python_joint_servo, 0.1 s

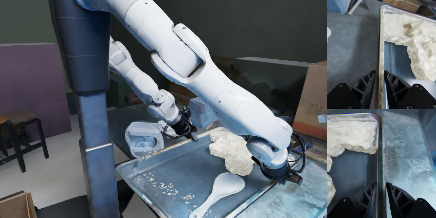R joints -67 -41 42 -25 57 5 31, 391 -558 40, 57 5 -82, 3 -100 -5, 17. L joints 57 -105 8 -42 -97 -18 47, 367 -190 39, 63 -19 -75, 3 -96 26, 13. Camera -246 -808 504, 55 76 -34, 81 -58 0
right.servo_j([-1.161, -0.710, 0.726, -0.441, 0.995, 0.081, 0.542])
right.gripper.move(0.017)
left.servo_j([1.000, -1.840, 0.148, -0.735, -1.688, -0.317, 0.816])
left.gripper.move(0.013)

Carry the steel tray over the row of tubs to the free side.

right.servo_j([-1.152, -0.719, 0.723, -0.424, 0.991, 0.078, 0.546])
right.gripper.move(0.038)
left.servo_j([1.002, -1.848, 0.151, -0.718, -1.686, -0.317, 0.817])
left.gripper.move(0.033)
